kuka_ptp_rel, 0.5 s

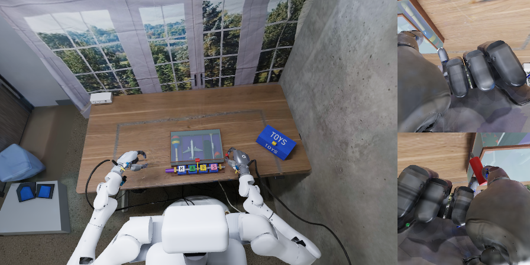R joints -92 -50 -7 -146 -23 -44 -6, 446 -182 130, 38 41 -83, -85 51 -14, 13, tips -40 -155 238, -39 -175 238, -15 -141 140, 8 -146 132, 23 -149 128. L joints 105 43 -33 -142 12 15 -23, 386 285 190, 15 -40 -91, 94 35 1, 32, tips -63 140 232, -62 178 231, -27 144 136, -6 144 133, 13 147 129. Camera -112 -8 1353, 51 0 -86, 0 -100 0

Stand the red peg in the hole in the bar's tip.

R: PTP_REL {A1 -5.67, A2 12.92, A3 -3.08, A4 8.90, A5 4.38, A6 14.79, A7 -13.53}
R: GRIP(0.0)
L: GRIP(34.2)
